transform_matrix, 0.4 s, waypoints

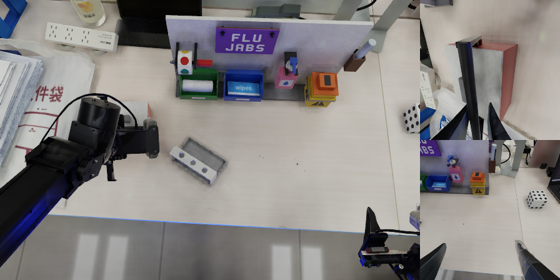R 233 -295 208, 87 7 -50, 9 -100 1, 83. L 393 222 86, 52 4 -85, -85 -7 -53, 20. Camera 162 13 759, 31 1 -95, 5 -100 1
right matrix: 0.493 0.087 0.866 0.233 0.048 -0.996 0.072 -0.295 0.869 0.006 -0.495 0.208; gripper: 0.083
left matrix: 0.082 -0.847 0.525 0.393 -0.997 -0.069 0.045 0.222 -0.002 -0.527 -0.850 0.086; gripper: 0.020

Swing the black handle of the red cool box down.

right matrix: 0.493 0.088 0.865 0.234 0.049 -0.996 0.074 -0.295 0.869 0.006 -0.496 0.209; gripper: 0.084
left matrix: 0.090 -0.801 0.591 0.373 -0.996 -0.075 0.050 0.220 0.004 -0.593 -0.805 0.071
